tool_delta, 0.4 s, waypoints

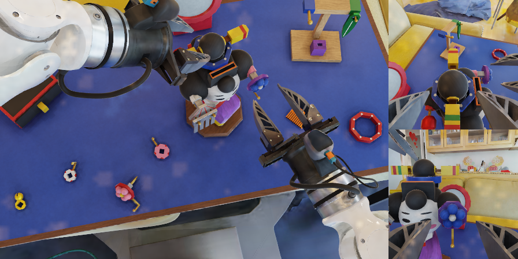R 134 666 291, -48 1 88, 88 0 48, 49. L 0 570 351, 67 64 36, 48 -1 -88, 53. Camera 1036, 0 94 34, 100 0 0

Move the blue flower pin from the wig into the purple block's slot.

R500500500500500500501 L498500538500501500501
